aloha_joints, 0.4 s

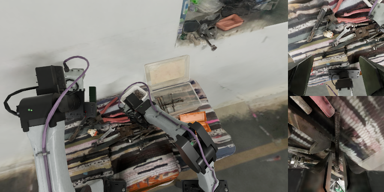R joints 43 121 89 -48 1 -18, 306 35 21, 14 10 -98, 87 -49 7, 20. L joints 10 84 109 -86 4 10, 275 273 308, 48 1 -87, -2 -100 -2, 87. Camera 50 38 875, 44 1 -90, 0 -100 -1
[0.176, 1.475, 1.902, -1.500, 0.076, 0.179, 1.00, 0.751, 2.105, 1.552, -0.840, 0.021, -0.316, 0.23]

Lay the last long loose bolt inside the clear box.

[0.176, 1.475, 1.902, -1.500, 0.076, 0.179, 1.00, 0.754, 2.118, 1.549, -0.830, 0.033, -0.307, 0.22]
